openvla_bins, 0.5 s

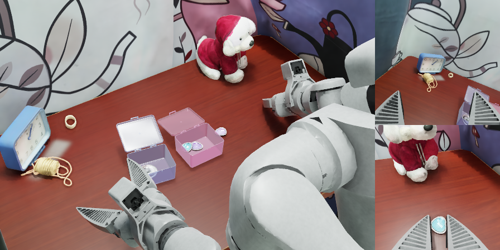R 227 -64 1523, -23 -2 97, 95 -21 22, 26. L -154 120 1084, -54 -26 80, 69 -68 25, 119. Base. Camera 1004, 0 -74 -68

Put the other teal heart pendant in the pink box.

117 117 109 134 124 129 0 128 128 128 128 128 128 253 128 128 128
